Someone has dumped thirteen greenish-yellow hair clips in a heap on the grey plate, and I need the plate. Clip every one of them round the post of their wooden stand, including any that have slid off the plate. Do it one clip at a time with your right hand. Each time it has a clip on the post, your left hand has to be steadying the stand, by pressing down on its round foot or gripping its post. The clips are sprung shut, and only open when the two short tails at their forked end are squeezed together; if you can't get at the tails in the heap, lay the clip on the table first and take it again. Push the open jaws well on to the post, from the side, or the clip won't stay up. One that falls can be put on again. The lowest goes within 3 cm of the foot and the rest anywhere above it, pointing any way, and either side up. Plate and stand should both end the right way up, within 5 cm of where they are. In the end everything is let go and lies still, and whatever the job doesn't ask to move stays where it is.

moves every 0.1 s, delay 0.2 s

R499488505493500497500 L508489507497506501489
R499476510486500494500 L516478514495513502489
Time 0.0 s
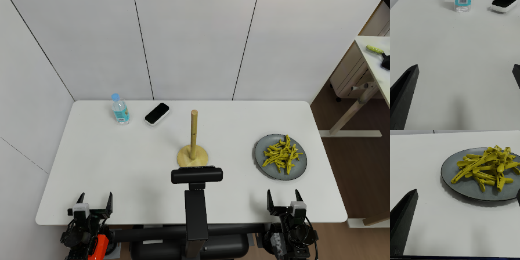C559 R585717311501507600600504498094 L419720311498512599600499502094

R502463525479500493500 L529470528490520504475
R505458537474499494500 L540471539486526505481
R511464550473498497500 L544479549484524506473
R515471557474497499500 L552484556484526506482
R533484559477503501500 L569494558484531507476
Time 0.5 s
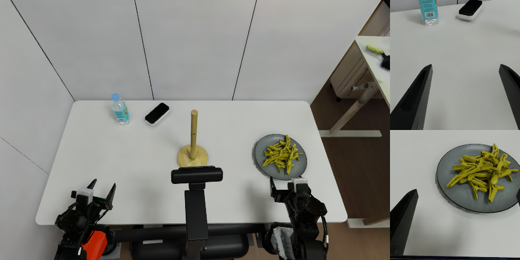C559 R584701323497538592599492507094 L430706320523519595597502476060

R529492559479498503500 L577503560484531508484
R530501549484500505500 L585515557485531508478
R527504541488499505500 L590525555485531509485
R521506527491500504500 L594537548486530509481
R516505521494500503500 L595545542487529509488
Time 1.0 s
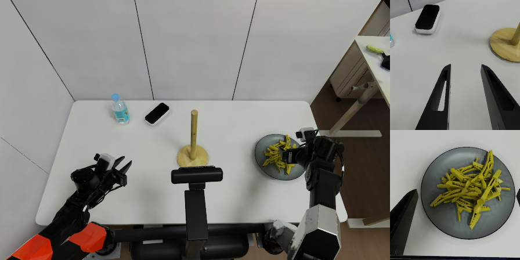C559 R596697346496563578600496508094 L449701336550530582585502447027

R508504511497499502500 L588551531488525508489
R503502504 L579553523489522508494
L560548513491516507491
L540539507493511506500
L518524502496505504500
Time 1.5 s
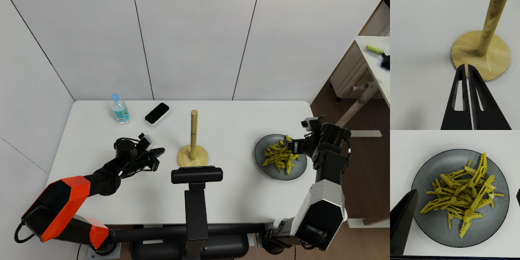C559 R602698352494568573600500508094 L483714351571543556562500421000

L507510502
L502503501
hold
hold
hold
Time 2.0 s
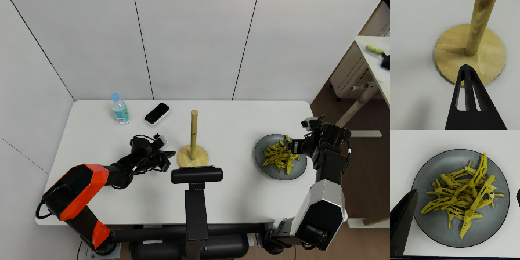C559 R602698352494568573600500508094 L487719351572547550558499418000

R503510507496503504489 L504511499
R506521513492506507489 L509522498501500500500
R510536523487510512474 L513538495500501500500
R512544529484511515480 L515548494
R513548532483512516470 L511549494497500502500
R514550531483512516480 L507545495497500502500
R511543527485510514477 L503535497497500502500
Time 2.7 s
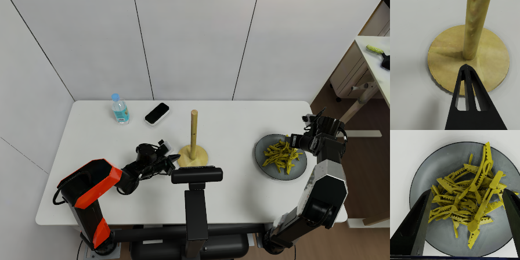C559 R606714362489580559597520490058 L493730350574542553558501419000

R510536523487508512486 L500530498497500503500
R507525517491506508487 L499518499
R505517513494505506493 L499510499
R503509507497503503500 L499504499
R501503504
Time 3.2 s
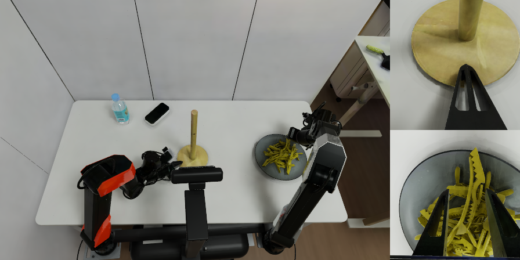C559 R610730372481588545590534472030 L493740350573544552558500418000

hold
hold
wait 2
L500501500
hold
hold
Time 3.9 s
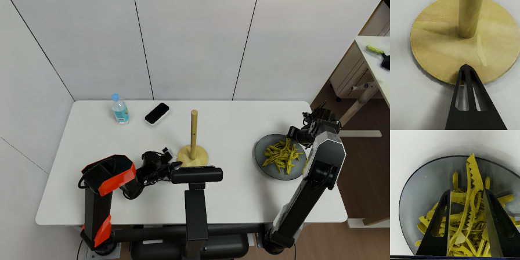C559 R610730373481588544589534471029 L493740350573545552558500419000

hold
L500507500
L500508500
L499511499
L500508500
L499507499
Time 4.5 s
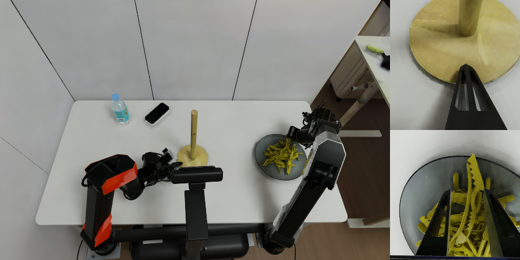C559 R610730373481588544589534471029 L493742350573543553558501419000

L499507499
L498508499
L498509498
L498510498
L498511498
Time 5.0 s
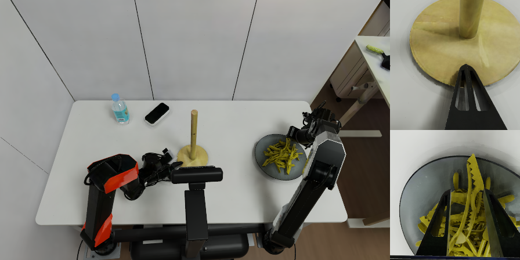C559 R610730373481588544589534471029 L494742350574542553558501419000

L498512498497500502500
L498513497497500502500
L497513497497500502500
L497514497496500503500
L497515497496501503500
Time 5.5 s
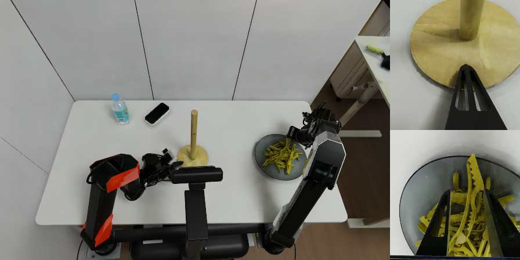C559 R610730373481588544589534471029 L494742351574540554558501419000

L497515497496501503500
L496516496496500504500
L496516496496500504500
L496516496495500504500
L496517496495500504500
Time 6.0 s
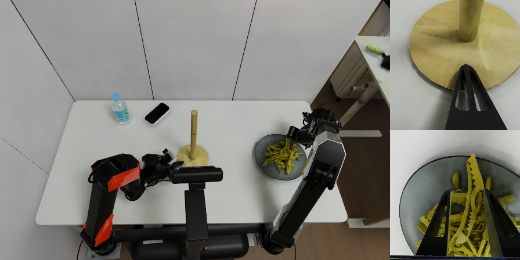C559 R610730373481588544589534471029 L494742351575539554558501418000

L496517496495500504500
R500501499494498502500 L496517496495500504500
R500503498487496505500 L496518496495500504500
R501506500483494506500 L496518496495500504500
R502508500482494506500 L495518495495500504500
R502512501489496504500 L495518495495500505500
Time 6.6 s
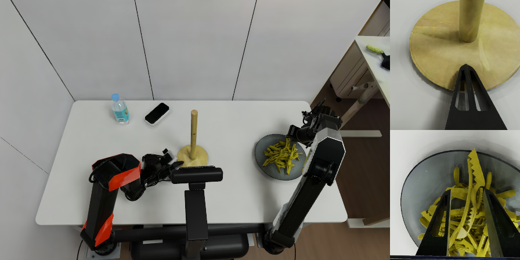C559 R610731372475592530589535470029 L495742351575538554558502418000

R502517502495498502500 L495519495495500505500
R500512499 L495519495495500505500
R499505499 L494519495494500505500
R499502499499500500471 L494519495494500505500
R500501499500500500471 L495520495495500505500
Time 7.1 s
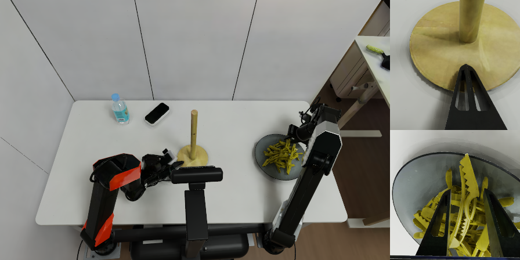C559 R610735372470593520588535469029 L495742351575538554558502418000

R500501499500500500484 L495520495494500505500
R500501498499500500486 L495520495494500505500
R500501499499500500486 L494521495494500505500
R500500499500500500486 L495521495494500505500
L495521495494500505500
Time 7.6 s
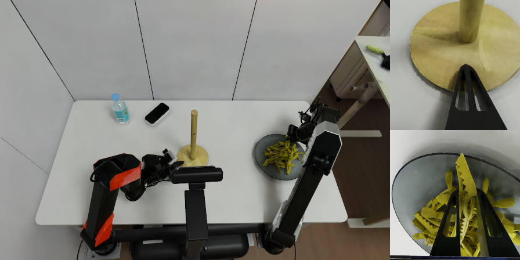C559 R610735372470593520589535469014 L495742351575538554558502418000

L495521494494500505500
L495521494494500505500
L494521495494500505500
L494521495494500506500
L494521494494500506500
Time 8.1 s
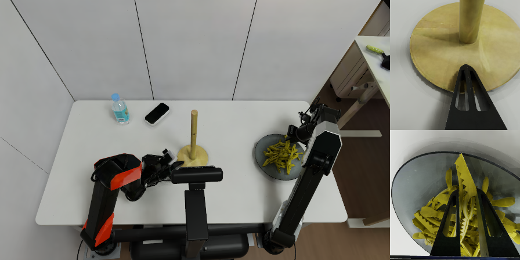C559 R610735372470593520589535469014 L495742351575537554558502418000

L495521494494500505500
L494521495494500505500
R500486500 L494521495494500506500
R500472500 L494521494493500506500
R481470497504487497490 L495521494493500506500
R462477494508475494490 L494520494494500506500
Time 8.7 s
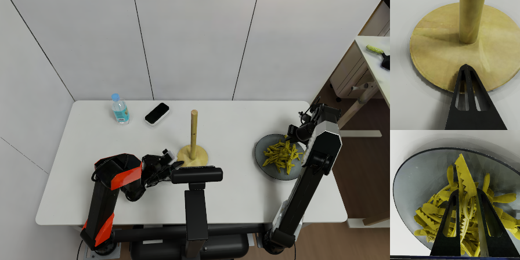C559 R610731371470593518588535469014 L495742351575537554558502418000

R441492487510466494490 L494520494494500506500
R434502486512462493490 L494520495494500505500
R431508481511461493490 L494521495494500505500
R430508482510461493490 L494521494494500506500
R431508482511461493490 L494521494494500506500
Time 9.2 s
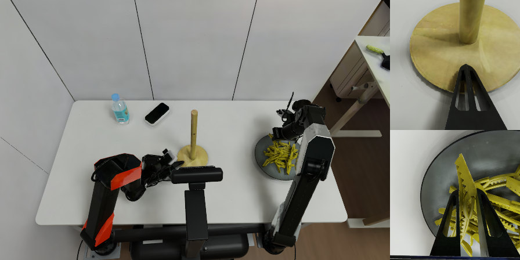C559 R589728367470594519595526519014 L495742351575537554558502418000

R431509483511460493490 L494521494493500506500
R434509482510461494490 L494521494493500506500
R437510484510463494490 L494521494494500506500
R456518488507475496490 L494521494494500506500
R473526492504485498490 L494521495494500505500
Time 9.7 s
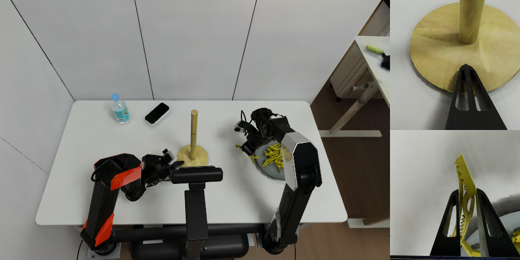C559 R554733359470594516558505581014 L495742351575537554558502418000

R491527496501494498490 L493521495494500505500
R497524498 L494521494494500506500
R499513499500500500532 L494521494493500506500
R500505499500500500532 L494521494493500506500
R500500500500500500525 L494521494494500506500
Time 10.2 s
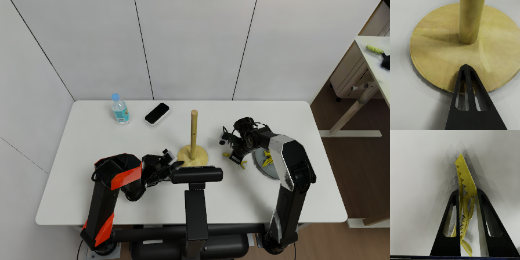C559 R548743357470594516548501588020 L495742351575537554558502418000

R499500501500500500507 L494521494494500506500
L494521494494500505500
L494521494494500505500
L494521494493500506500
L494521494493500506500
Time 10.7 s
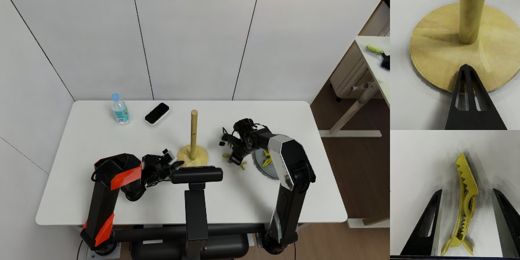C559 R548744357470594516548501588045 L495742351575537554558502418000

L494521494494500506500
L494521494494500506500
L494521494494500506500
L494521494494500505500
L493521494493500506500
L494521494493500506500
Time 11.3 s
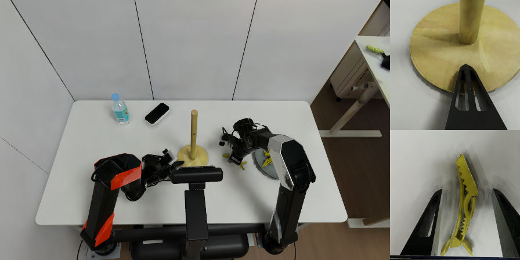C559 R547743357470594516547500588045 L495742351575537554558502418000

L494521494494500506500
L494521494494500506500
L494521494494500505500
R504486497502499502500 L493521494494500505500
R509473494503499505500 L494521494494500506500
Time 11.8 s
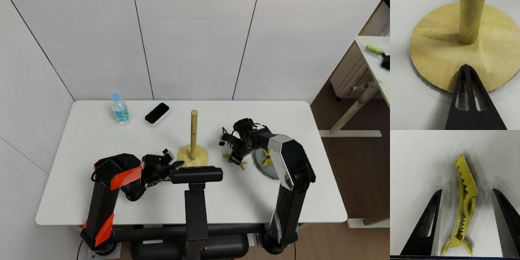C559 R547743357470594516547500588045 L495742351575537554558502418000

R522479484508498514500 L494522494493500506500
R534494477511497521500 L494522494493500506500
R536507473507500516500 L494521494493500506500
R528508480505502511500 L494521494493500506500
R513504489503500506500 L494521494494500506500
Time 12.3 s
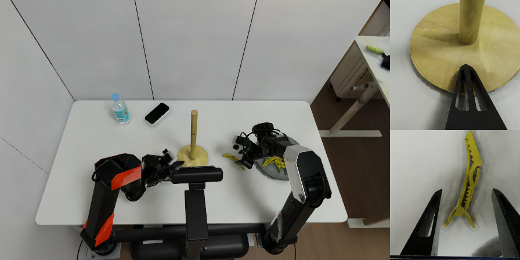C559 R557738350449583524543500590045 L495742351575537554558502418000

R507503495 L494521494494500506500
L494520494494500506500
L493520495493500506500
L493520494493500506500
L494520494494500505500
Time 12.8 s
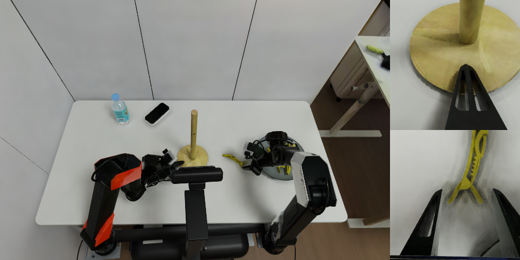C559 R560739347445579526542500591045 L495742351575537554558502418000

L494520494494500505500
L494521494494500505500
L494521494494500506500
L494521494494500506500
R500506500 L494521494494500505500
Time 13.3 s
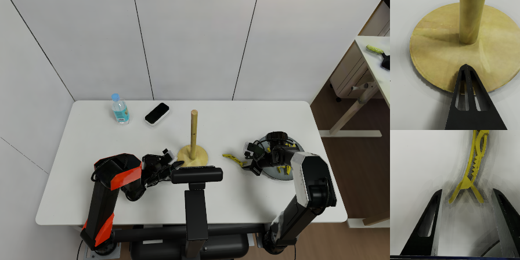C559 R560739347445579526542500591045 L495742351575537554558502418000

R499513501499500499500 L494521494494500505500
R499515500 L494521494494500506500
R499515499 L494522494493500506500
R500509499 L494522494493500506500
R500504499 L494521494494500506500
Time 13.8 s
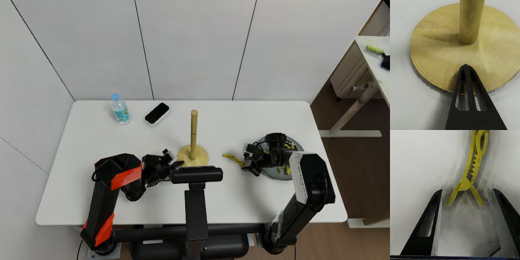C559 R560743348445579526542499591045 L495742351575537554558502418000

R500501499499501500460 L494521494493500506500
R500501500500501500460 L494521494493500506500
R500501500500500500467 L494520494494500506500
R500502499499500499477 L494520494494500506500
R500501499499500499477 L494520494493500506500
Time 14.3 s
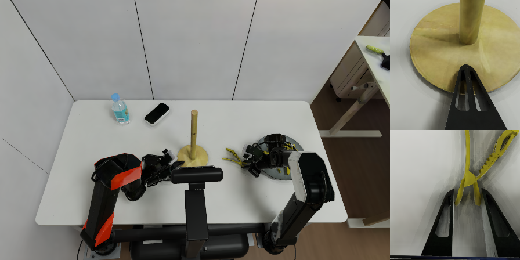C559 R560744348445579526542499591023 L495742351575537554558502418000

R500501499499500499477 L493520494493500506500
L493520494494500505500
L494520494494500505500
L494520494494500505500
L494520494494500506500
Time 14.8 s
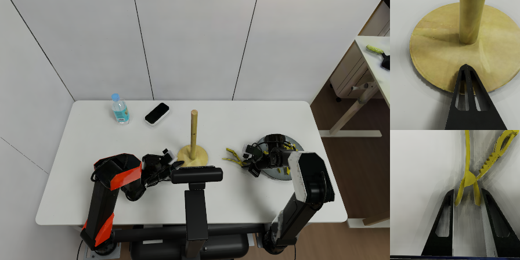C559 R560744348445579526542499591023 L495742351575537554558502418000

L494521494494500506500
L494521494494500505500
L494521494494500505500
L494521494494500506500
L494521494493500506500
L494522494493500506500
R500486500 L494521494494500506500
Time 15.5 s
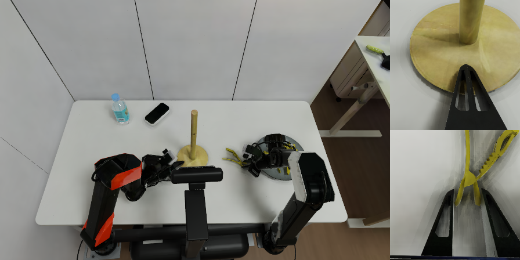C559 R560744348445580526542499591023 L495742351575537554558502418000

R499472500 L494521494494500506500
R479462498504503503490 L493521495494500506500
R459457497508506507490 L493521495493500506500
R443462491510504509490 L494521494493500506500
R438468488510504509490 L494521494494500505500
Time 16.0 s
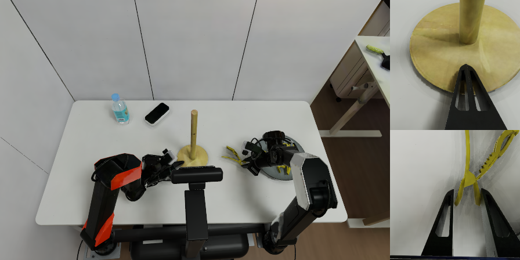C559 R556736346446580526548503588023 L495742351575537554558502418000

R442474486508503508490 L494520494494500505500
R448476486507501508490 L494521494494500506500
R462481491506501506490 L494521494494500506500
R472485493505500505490 L494521494493500506500
R485489497503499504490 L494521494493500506500
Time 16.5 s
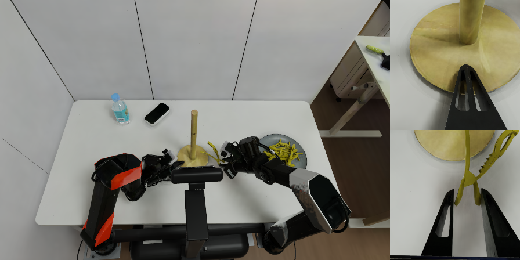C559 R532724341442571540557501582023 L495742351575537554558502418000

R492492499502498503490 L494521494494500506500
R497494501502499502490 L494521494494500506500
R498493502502500502490 L494521494494500505500
R498493502502500502490 L493521494494500505500
R497494502502499502490 L494521494494500506500
R498495501 L494521494493500506500
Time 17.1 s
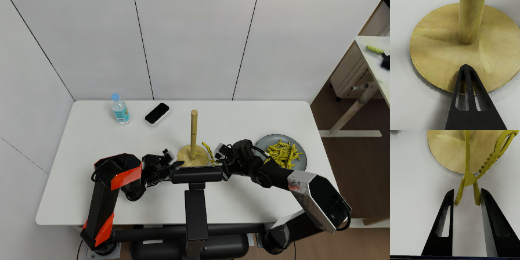C559 R527723339440569541557500582023 L495742351576537554558502418000

R499496501 L494521494493500506500
R499497501 L494521494493500506500
L494520494494500506500
L494520494494500506500
L494520494494500506500
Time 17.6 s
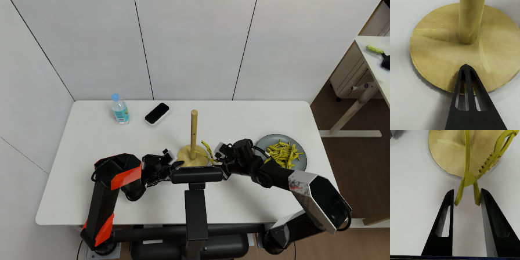C559 R527721340439567542557500582023 L495742351575537554558502418000

L493520494494500506500
R500515499497500497490 L493520494493500506500
R500531498495500493490 L493520494494500505500
R500546497492500490490 L494520494494500505500
R500551496490500488490 L494520494494500505500
R490535502493500492490 L494521494494500506500
R479518509496500496490 L494521494494500506500
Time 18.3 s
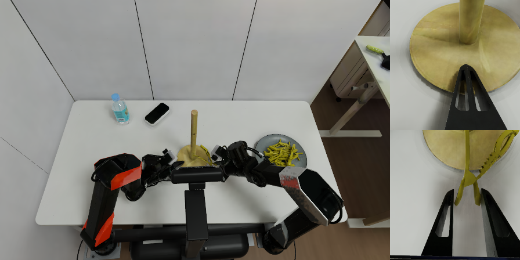C559 R526734340446576537557501582023 L495742351575537554558502418000

R473505514 L494521494494500506500
R473502515 L494522494494500506500
R479503512 L494522494494500505500
R484503510 L494522494494500506500
R493502505 L494522494493500506500
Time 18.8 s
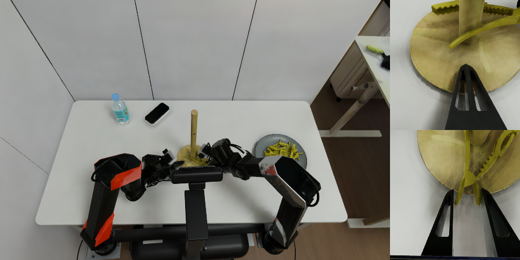C559 R515738345448578534557501582023 L495742351576537554558502418000

R498502502 L494522495493500506500
R500502500500500499526 L493522494493500506500
R500502500500500499526 L494522494493500506500
R500502500500500499522 L494522494493500506500
R500502500500500499505 L494521494493500506500
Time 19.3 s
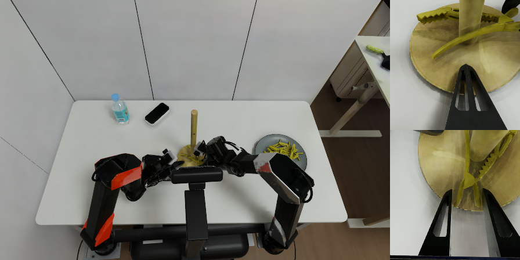C559 R513738346448578534557501582044 L495742351576536554558502418000

L494521494493500506500
L494521494494500506500
L494521493494500506500
L494521494494500506500
L493521494493500506500
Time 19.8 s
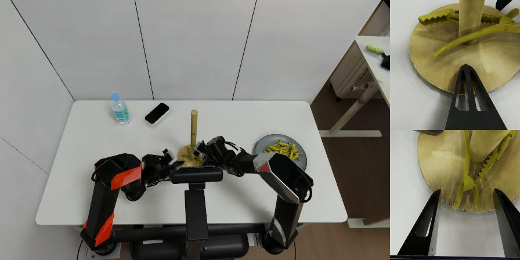C559 R513738346449579534557501582048 L495742351575537554558502418000

L493520494493500506500
L493520494493500506500
L494520494494500505500
L494520493494500505500
L494521493494500506500
L494521494494500506500
L493521494494500506500
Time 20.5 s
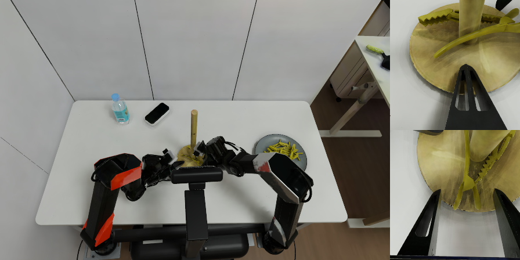C559 R513738346449579534557501582048 L495742351575537554558502418000

R511492492499502500500 L493522494494500505500
R521484484499504500500 L493522494494500505500
R541475489498520503505 L494522494493500506500
R556471498497534504505 L494523493493500506500
R566471504496541504507 L494522493493500506500
R566471506496543504505 L494522494493500506500
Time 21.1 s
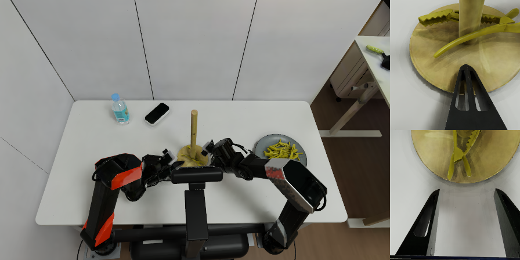C559 R527732343458580543576505565052 L495742351576536554558502418000

R566471507496544504508 L493522494493500506500
R565470507496544505505 L493522494493500506500
R566469508496544505507 L494522493493500506500
R567470508496544504505 L494522493493500506500
R567469508496544504508 L494522493493500506500
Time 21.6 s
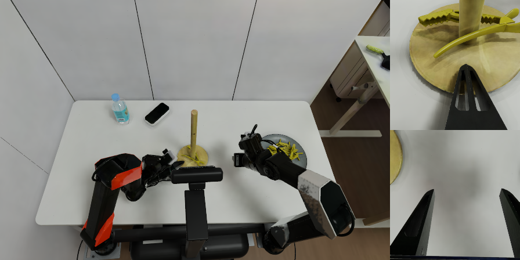C559 R559719346491583555599515494063 L495742351576536554558502418000

R566470507496545504506 L493522494493500506500
R566471507496545503507 L493522494493500506500
R565473507495544503505 L494522494493500506500
R558476507496538503506 L494522493493500506500
R551479507497533503500 L494522493493500506500
